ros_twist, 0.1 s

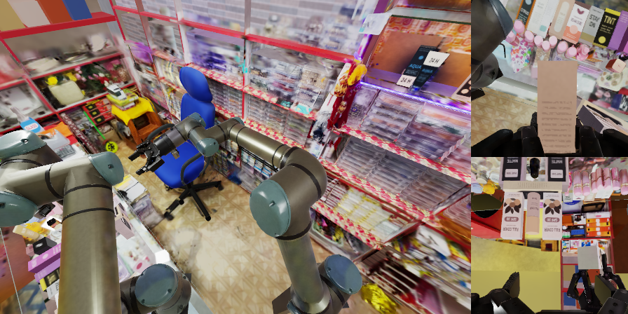R 358 429 374, -53 80 -28, -83 -56 0, 87. L 184 507 343, 0 0 -100, 47 89 -1, 38. Camera -128 65 925, 68 -4 -73, -5 -100 1

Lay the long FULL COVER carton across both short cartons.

right_twist: {linear: {x: 0.000, y: 0.000, z: 0.000}, angular: {x: 0.00, y: 0.00, z: 0.00}}
right_gripper: {position: 0.088}
left_twist: {linear: {x: 0.122, y: 0.074, z: 0.019}, angular: {x: 0.04, y: 0.01, z: 1.05}}
left_gripper: {position: 0.038}
